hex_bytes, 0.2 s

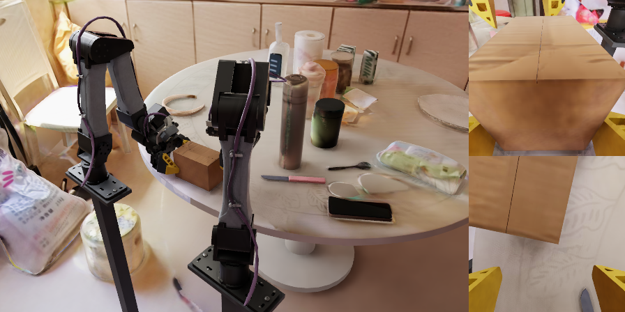R -4 646 904, -31 94 13, 38 0 92, 77. L -144 693 960, 80 22 -56, -57 -2 -82, 72. Camera 730, 0 57 82, 100 0 0

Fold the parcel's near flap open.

83E7F78318008008002F27DB7FF8028017EC7F3653
